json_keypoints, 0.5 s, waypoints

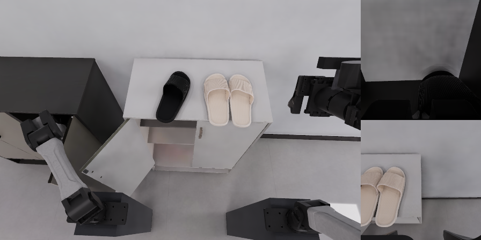R 298 -305 211, 74 0 -68, 0 -100 0, 73. L 535 626 -202, 99 -6 -15, -6 -100 1, 2. Camera -33 37 736, 46 3 -89, 4 -100 -1
{"right": {"points": [210.0, -304.5, 292.1, 298.7, -258.3, 211.1, 298.3, -351.2, 210.9]}, "left": {"points": [416.5, 632.7, -184.1, 534.3, 614.6, -201.7, 535.6, 637.0, -201.9]}}

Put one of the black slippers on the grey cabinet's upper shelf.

{"right": {"points": [209.9, -304.5, 292.1, 298.7, -257.8, 211.2, 298.3, -351.8, 211.1]}, "left": {"points": [413.3, 628.8, -191.0, 530.7, 610.9, -210.6, 532.0, 630.9, -210.9]}}
